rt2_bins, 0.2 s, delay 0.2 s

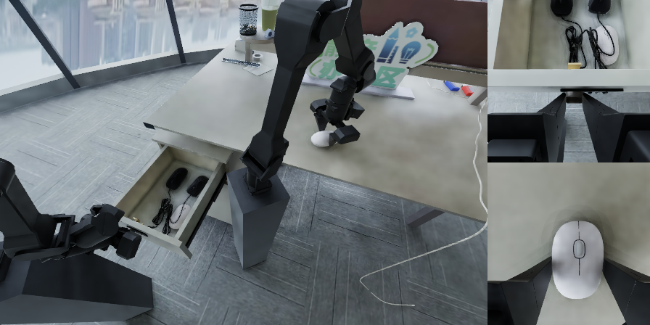R 79 -599 19, -2 -6 -100, -99 11 2, 54. L 57 94 -132, 36 -33 -87, -67 -74 0, 16. Camera -266 -167 471, 58 -23 -78, -36 -93 0

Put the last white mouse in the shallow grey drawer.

0 131 131 161 128 127 130 140 128 128 128 128 128 128 255
